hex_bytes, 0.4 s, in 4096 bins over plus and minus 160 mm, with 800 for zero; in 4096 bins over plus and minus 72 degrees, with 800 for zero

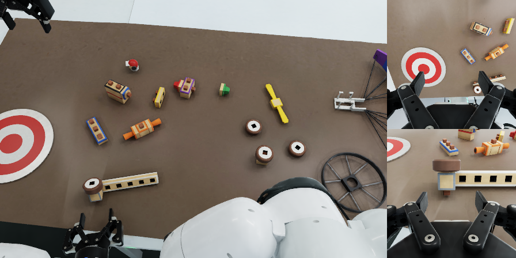R -260 817 205, -14 37 92, 99 -1 15, 72. L -394 521 571, 0 100 -3, 99 -1 -15, 88. Camera 859, -1 87 49, 100 1 0

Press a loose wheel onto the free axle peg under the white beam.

8047FB8018008008002D1800800800800800800000
